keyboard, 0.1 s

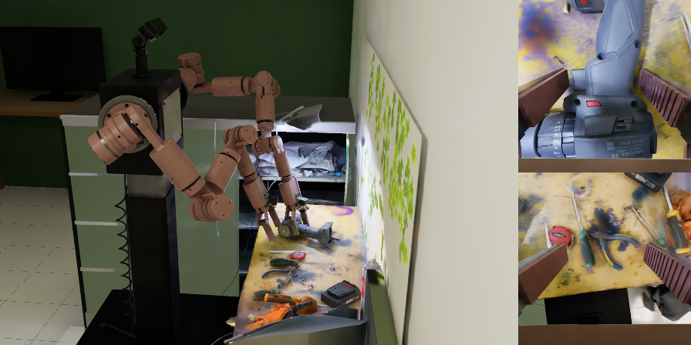R 52 790 1617, 40 91 -9, -23 0 -97, 81. L 154 907 1876, 28 93 -23, -51 -6 -86, 75. Camera 931, 0 34 94, 100 0 0

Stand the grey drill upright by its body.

R> x39 L> w1 x35
